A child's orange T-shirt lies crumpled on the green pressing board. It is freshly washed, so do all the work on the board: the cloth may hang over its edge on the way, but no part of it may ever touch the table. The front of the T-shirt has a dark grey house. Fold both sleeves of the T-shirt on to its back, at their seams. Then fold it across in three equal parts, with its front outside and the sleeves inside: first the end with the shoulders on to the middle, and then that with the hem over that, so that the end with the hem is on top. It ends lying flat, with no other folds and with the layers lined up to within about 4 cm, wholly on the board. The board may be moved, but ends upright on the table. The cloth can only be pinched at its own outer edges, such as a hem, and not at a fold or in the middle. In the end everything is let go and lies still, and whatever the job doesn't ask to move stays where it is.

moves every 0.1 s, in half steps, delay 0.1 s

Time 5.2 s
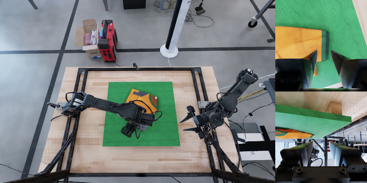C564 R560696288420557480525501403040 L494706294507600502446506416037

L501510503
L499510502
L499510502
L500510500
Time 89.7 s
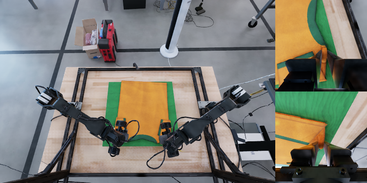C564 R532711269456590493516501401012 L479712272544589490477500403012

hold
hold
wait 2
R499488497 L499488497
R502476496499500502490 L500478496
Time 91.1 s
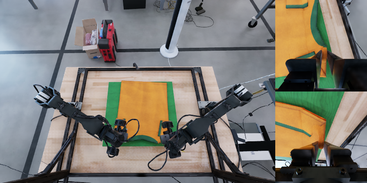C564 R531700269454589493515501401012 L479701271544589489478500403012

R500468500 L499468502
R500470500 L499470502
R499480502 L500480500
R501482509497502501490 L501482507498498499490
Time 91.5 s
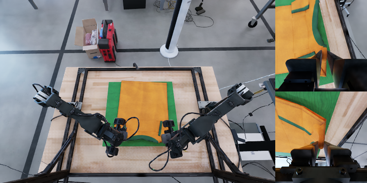C564 R531695269453588493515500401012 L479695271544589489479499402012

R500480515495502502490 L500480515496498498490
R501476518495502502490 L502476520
R501478518495502502490 L502476520496498498490
R503478519 L501476518496498500490
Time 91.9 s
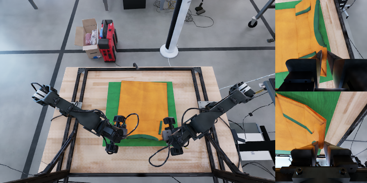C564 R531690272452587491513497401012 L479691275545588488480497402012

R501478518497502503490 L501474518494498500490
R500478520497504503490 L501476518
R501484513 L501484513
R502486516496502500490 L500486515496498500490
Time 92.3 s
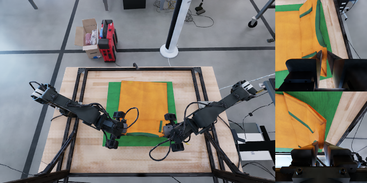C564 R532686276450586491511495401012 L480687278545588486481494402012

R501486518494502500490 L502486522494498500490
R501484524491502501490 L502482527491498501490
R503484525491502501490 L501484524493498501490
R503486525494504500490 L502484522493498501490
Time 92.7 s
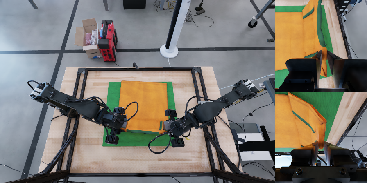C564 R532683280450585487509490401012 L480684282545588482483489402012

R501484524493504501490 L501484524494498500490
R501484524493502501490 L503482525494498500490
R501488518 L501488518
R504492517494502500490 L499490517494498500490
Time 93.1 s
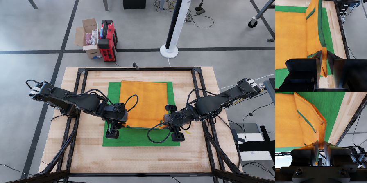C564 R532680285449585484507486401012 L481681287545587479485485402012

R502492522491504501490 L500490522491498501490
R502488527489504500490 L502488527489498500490
R502490527491502501490 L502488527489498500490
R502488527491502501490 L501490529491496501490
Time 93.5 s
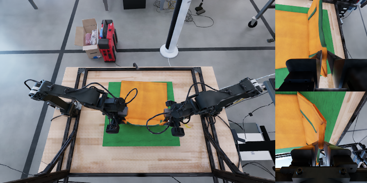C564 R532678289448583480504480402012 L481679292546585475487478403012

R502490527491502501490 L501490529491498501490
R502488527491502501490 L501488529491498501490
R502494516493502501490 L502492516
R501496518493502501490 L502496516494498500490
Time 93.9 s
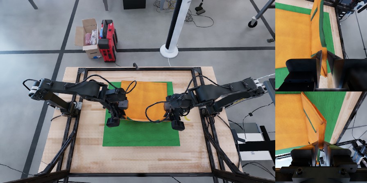C564 R533676295447582477503474403012 L481677297546584471489473404012

R502498520491502501490 L502496522491498501490
R501496529489504500490 L500498530488498502490
R503496529489502500490 L501496529489498500490
R501496529487502501490 L501496529489498500490
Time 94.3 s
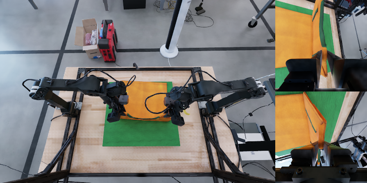C564 R533675299447580472501467405012 L482676301546582465490466406012

R503498529487504501490 L500498530488498502490
R502498522491502501490 L501498524491498501490
R502502522491502501490 L502500522491498501490
R501506524489502500490 L503506525489498500490
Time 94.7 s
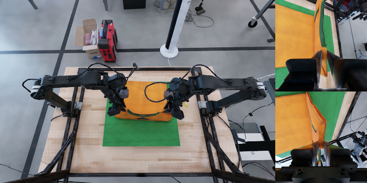C564 R533675304446577467499460408012 L482675306546580461492460409012

R502510527489502500490 L503510529487498501490
R502508527488500502490 L501510529488498502490
R502510527488500502490 L502510527489498500490
R502508527487502499490 L502510527489500500490
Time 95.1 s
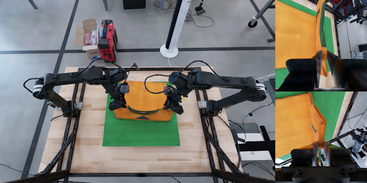C564 R533677310444574462498453412012 L482677312547576455494452412012

R502508522492502499490 L500508522491500501490
R502510522491502501490 L500508522491500501490
R501514524491502501490 L502512522491498501490
R501516524489502500490 L503518525489498500490
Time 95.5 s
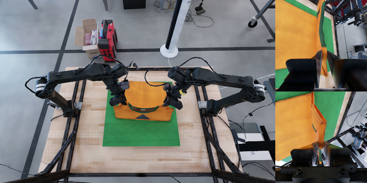C564 R534678315444571458496447415012 L482679317547573450495446416012

R501516524488502502490 L501516524489498500490
R501516524488502502490 L500516526489500500490
R503516525489500500490 L501516524489500500490
R503516525489500500490 L503516525489498500490
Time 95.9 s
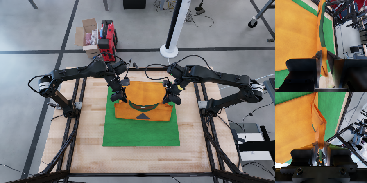C564 R534681319443567453496441420012 L483682322548569445495440420012

R501510513494500500490 L500510515493498501490
R500514511494502500490 L501512513495500502490
R501518513493500501490 L500518515494500500490
R502524520491502501490 L500522520492500499490
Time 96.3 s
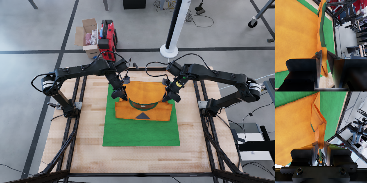C564 R534684322442565450495437423012 L483684325548566442496436423012

R500524520491502501490 L500524520491498501490
R500524520491502501490 L500524520491498501490
R501524518491500501490 L500524520491498501490
R502522516491500501490 L501522518493500501490
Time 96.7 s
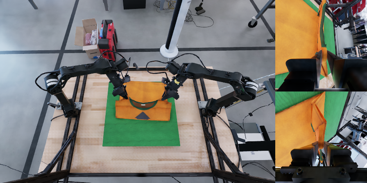C564 R534689326441561447494432427012 L483689329549563439497431427012

R501516513494500500490 L501516513494500500490
R502516512 L502516510
R500516511497500501490 L501516509496500500490
R501518509496502500490 L501518509
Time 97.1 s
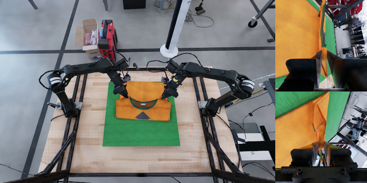C564 R534691328441560445494430429012 L483692331549561437497429429012

R500516506 L501516509496498500490
R500514506496500500490 L499514508
R500514504 L500512506
R501514507496500500490 L500512504497500501490
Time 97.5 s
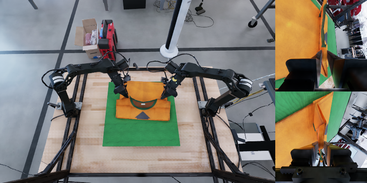C564 R534695330441558444494428431012 L483695333549559436498428431012

R500512504 L500512504
R500510504 L500510506
R500510504498502499490 L500510504498500499490
R500510504 L500510504
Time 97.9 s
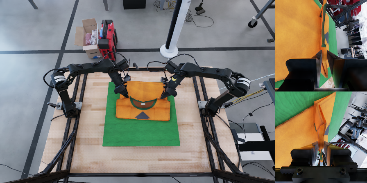C564 R534696331441557443494427432012 L483697333549559436498427432012

R500510504 L500510504496500500490
R500508504497500501490 L500508504
R500510504 L500510504
R500510504 L500510504
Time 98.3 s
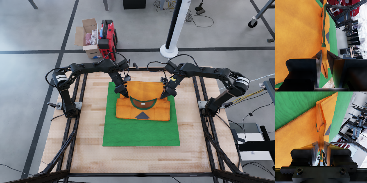C564 R534698332440556443494426433012 L483698334549557434498425434012

R500510504498500499490 L500510504498498499490
R500508504 L500510504
R501508503497500501490 L498506504497500501490
R499504502497500501522 L499504502497500501521
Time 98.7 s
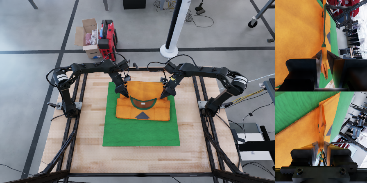C564 R535700333440556442494425434012 L484700335550557434498425434012

R500502500498500499522 L501500503500500500521
R500500500500500500517 L500502500500500500517
hold
hold
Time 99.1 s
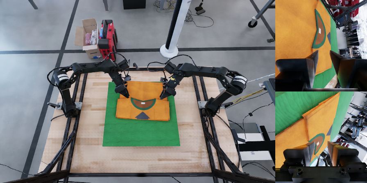C564 R534700333440555442494425435032 L483700335549556434499424435031

hold
hold
hold
hold
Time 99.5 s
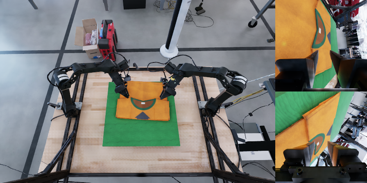C564 R534700333440555442494425435032 L483700335549556434499424435031

hold
hold
hold
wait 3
R502502512509500499500 L502500512509500499500
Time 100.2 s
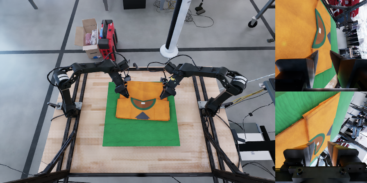C564 R534700333440555442494425435032 L483700335549556434499424435031

R503504523517500501500 L501502524517500496500
R503504529522500500508 L500504530521500496508
R502504531522502498508 L500504532523498497508
R502502531522502498505 L500502532523498497506
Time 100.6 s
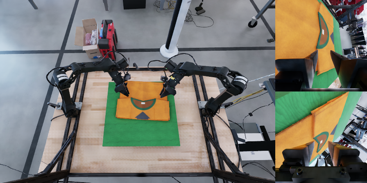C564 R535701338440562450494434425039 L483701341551563441497433426037

R503502523518500499500 L498502525519500497500
R503502523517500501500 L498502525517500496500
R504500528522500500500 L499502528519500495500
R504502532524500499500 L500502530523500497500
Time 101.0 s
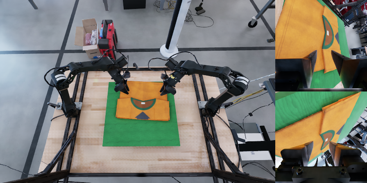C564 R536701343440569458494444417039 L483702346553569450495444417039

R503500525517500501500 L498502525518498499500
R503502525517502501500 L500500526518498499500
R503500529520502500500 L499502528519500497500
R503502529524500499500 L500502532521500496500
